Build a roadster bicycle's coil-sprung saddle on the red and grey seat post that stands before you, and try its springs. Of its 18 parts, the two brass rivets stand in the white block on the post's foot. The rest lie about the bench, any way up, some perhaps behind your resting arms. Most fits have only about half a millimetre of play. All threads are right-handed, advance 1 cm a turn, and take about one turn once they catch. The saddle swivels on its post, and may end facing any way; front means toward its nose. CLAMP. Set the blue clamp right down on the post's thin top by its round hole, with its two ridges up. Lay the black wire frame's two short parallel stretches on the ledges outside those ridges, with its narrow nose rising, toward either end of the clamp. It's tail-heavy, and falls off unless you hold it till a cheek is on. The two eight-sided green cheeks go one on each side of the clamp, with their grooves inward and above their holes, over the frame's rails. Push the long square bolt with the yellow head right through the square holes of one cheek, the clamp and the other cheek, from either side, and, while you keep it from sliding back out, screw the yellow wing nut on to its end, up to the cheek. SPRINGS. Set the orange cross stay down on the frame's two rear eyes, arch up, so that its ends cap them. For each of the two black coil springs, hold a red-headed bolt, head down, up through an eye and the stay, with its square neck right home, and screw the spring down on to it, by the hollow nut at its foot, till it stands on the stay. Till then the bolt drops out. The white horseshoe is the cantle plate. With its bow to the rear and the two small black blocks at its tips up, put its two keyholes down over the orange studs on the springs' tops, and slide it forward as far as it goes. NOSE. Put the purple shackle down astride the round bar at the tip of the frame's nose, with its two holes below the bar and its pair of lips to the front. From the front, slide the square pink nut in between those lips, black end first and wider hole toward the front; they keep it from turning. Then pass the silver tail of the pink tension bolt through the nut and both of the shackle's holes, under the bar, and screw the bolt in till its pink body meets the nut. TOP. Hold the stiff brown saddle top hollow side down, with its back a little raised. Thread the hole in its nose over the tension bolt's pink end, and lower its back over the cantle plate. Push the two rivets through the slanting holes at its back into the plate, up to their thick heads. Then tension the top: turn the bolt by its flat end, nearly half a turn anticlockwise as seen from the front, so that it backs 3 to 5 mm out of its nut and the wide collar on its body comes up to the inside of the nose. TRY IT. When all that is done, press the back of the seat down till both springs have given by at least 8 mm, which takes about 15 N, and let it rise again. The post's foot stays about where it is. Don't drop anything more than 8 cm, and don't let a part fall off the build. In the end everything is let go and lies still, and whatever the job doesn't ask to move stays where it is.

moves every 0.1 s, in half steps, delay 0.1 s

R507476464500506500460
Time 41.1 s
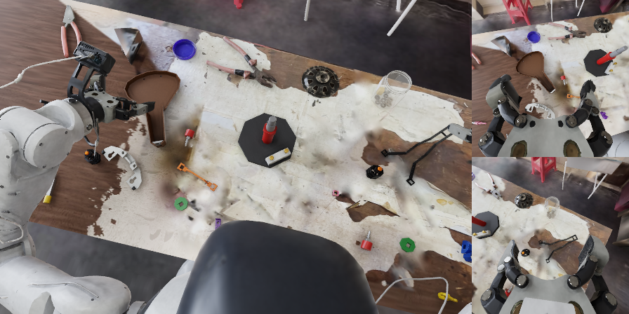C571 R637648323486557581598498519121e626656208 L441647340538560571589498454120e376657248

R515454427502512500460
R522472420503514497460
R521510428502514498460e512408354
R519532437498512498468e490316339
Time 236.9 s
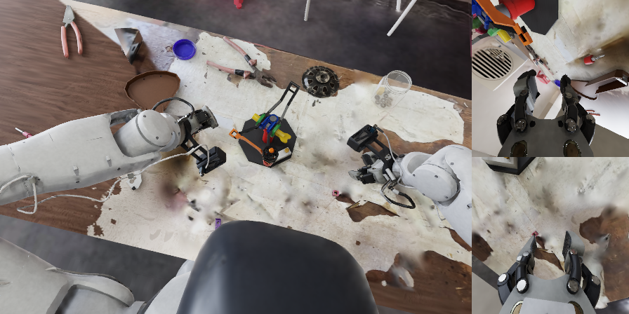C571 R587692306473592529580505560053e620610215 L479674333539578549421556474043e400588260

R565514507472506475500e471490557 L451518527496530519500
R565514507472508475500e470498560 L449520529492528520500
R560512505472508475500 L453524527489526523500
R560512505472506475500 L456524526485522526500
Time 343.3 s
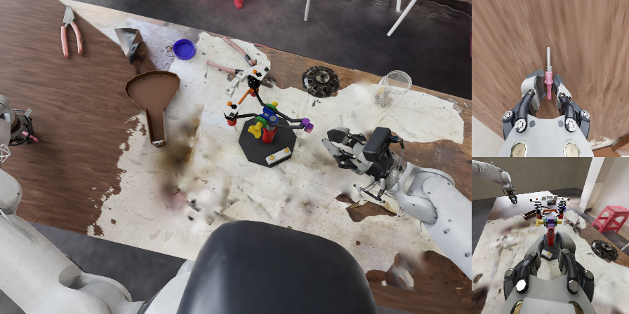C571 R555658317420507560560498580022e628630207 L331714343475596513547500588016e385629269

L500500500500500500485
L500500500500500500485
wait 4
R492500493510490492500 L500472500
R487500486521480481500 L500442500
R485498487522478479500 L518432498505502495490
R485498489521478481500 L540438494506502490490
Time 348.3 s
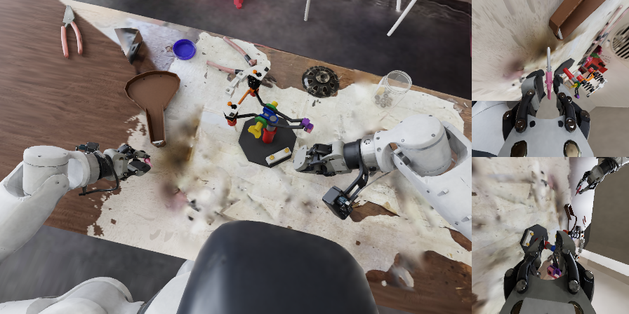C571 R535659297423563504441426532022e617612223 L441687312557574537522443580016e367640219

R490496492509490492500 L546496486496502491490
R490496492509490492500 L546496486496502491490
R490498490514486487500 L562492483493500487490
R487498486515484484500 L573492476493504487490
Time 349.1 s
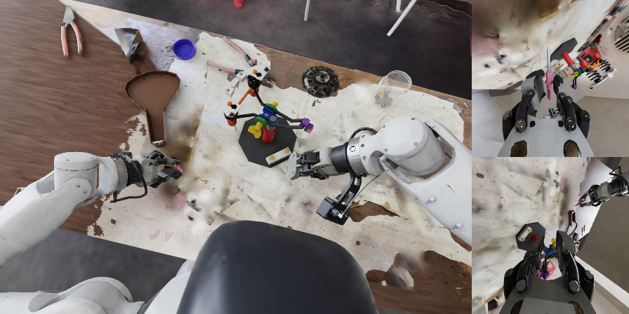C571 R531659294435575504425434507022e614606224 L465684306570565530512448585016e367637228

R490498492509490492500 L545498482494504491490
R490498492510488492500 L545500482493504495490
R492500490514486487500 L561496481490502492490
R487498486515484484500 L574494474488506492490
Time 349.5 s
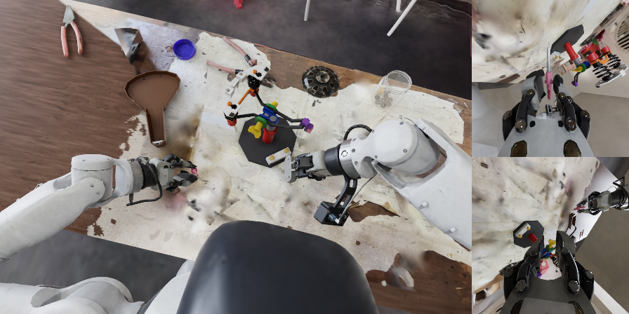C571 R530659292440579505420440497022e613604224 L475683303574562526509452587016e368635234

R490498492510490492500 L545498482493504495490
R490498492510490492500 L545498482491506498490
R492498491514486487500 L559496479485506497490
R487496488515484484500 L569494477485510499490
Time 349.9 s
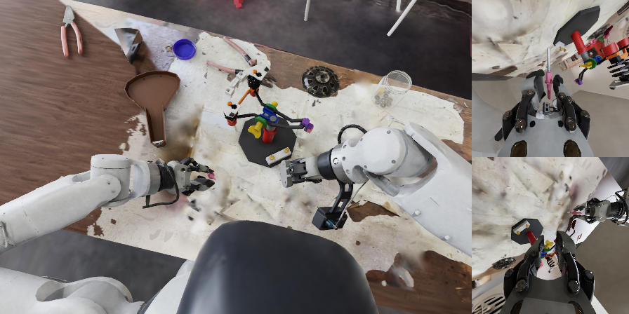C571 R528659290446584507416447485022e611601224 L486683299577560519510459591016e371632245

R490498492509490492500 L543494489494506499490
R490498492509488492500 L545492490494506499490
R490500492514486487500 L560490485487506499490
R487498488515484484500 L569490479487508497490
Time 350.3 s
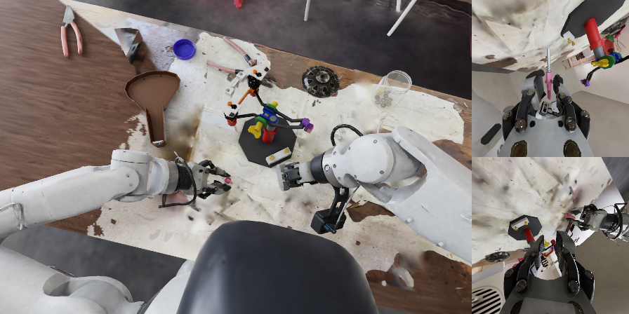C571 R527659289452587509414456474022e609598224 L497681295579561510514467593016e376627256

R492498491510490492500 L543494489493506497490
R492498493509490492500 L541496489492506500490e535472538
R492500493510488490500 L547494488489504498490e540470545
R490498492510488490500 L547494488494506499490
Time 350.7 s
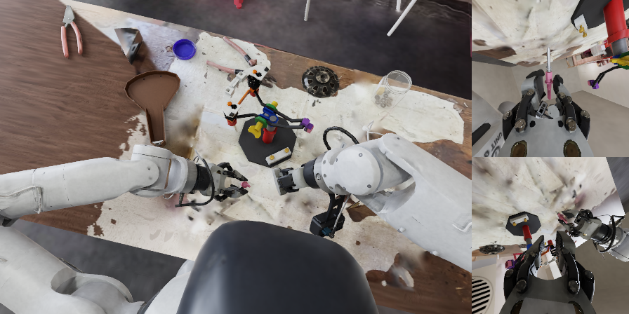C571 R525659287459590513414466462022e607595223 L509680292580559501518475595016e385623267

R492498491509492492500 L537496490494504499490
R493498495507494494500 L531494491494502499490
R495500497505494495500 L520498496
R492500493510490490500 L508500498
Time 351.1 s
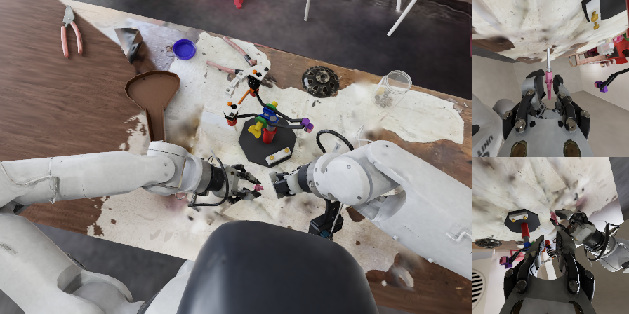C571 R524659286462591515414471457022e605593223 L515679290581559497519479596016e390620273

R490498490515484486500
R487498488515484486500
R492498493509492492500
R492500493509492492500
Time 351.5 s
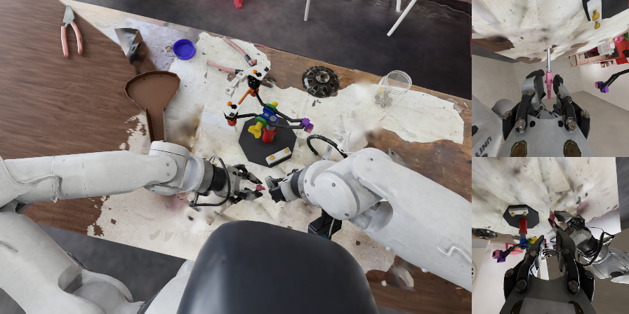C571 R523659285468592520417482448022e603591222 L516679290581559497519479596016e391620273

R492500493512490489500
R490498490512486487500
R490498492512488489500e492494502
R494500493507494494500e498500502
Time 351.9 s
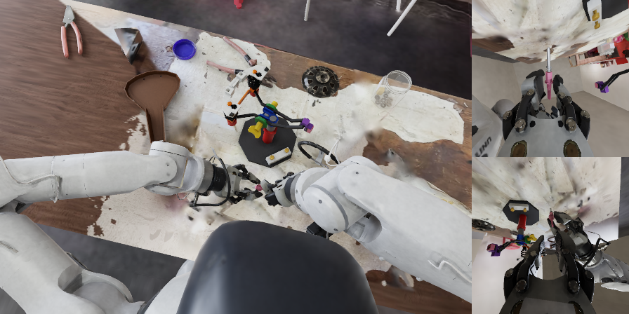C571 R521659284473593526420493441022e601589221 L516679290581559497519479596016e391620273

R497502495
hold
hold
R493516504498500498491
R488530509497500497491
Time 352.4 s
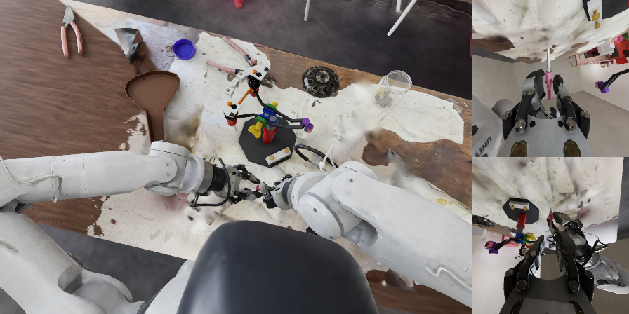C571 R521660283474593527421495439020e601589222 L516679290581559497519479596016e391620273

R488532509497500497494
R491526508
R493522508
R495518505
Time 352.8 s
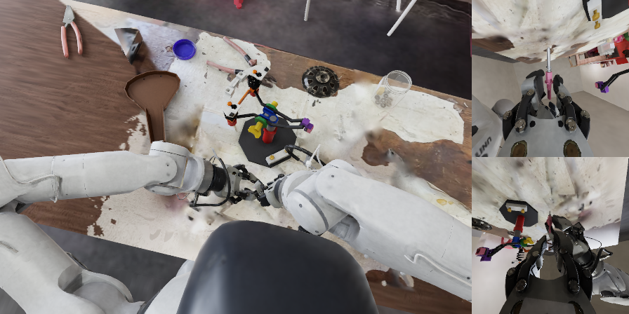C571 R518665285475593526421496439013e598589226 L516679290581559497519479596016e391620273

R497514503
R498512502
R498514502
R497516503
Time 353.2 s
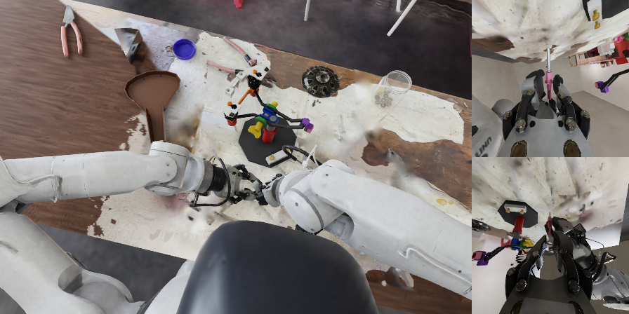C571 R518668286475593526421496439013e597590228 L516679290581559497519479596016e391620273

R498514502
R500508500500500498487
R500504500500500498487
hold
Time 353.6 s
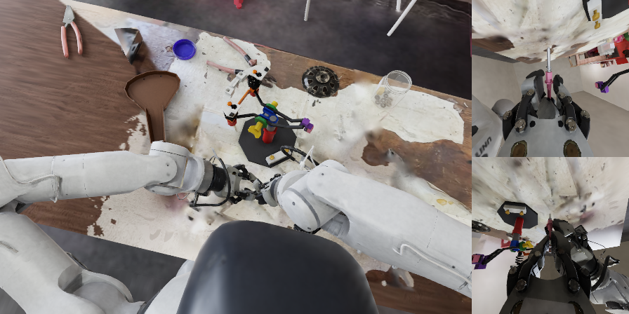C571 R517669286476594526420496440003e597590229 L516679290581559497519479596016e391620273

hold
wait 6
L502500500500502500514
L502500500500502500514
L500500502500500500511
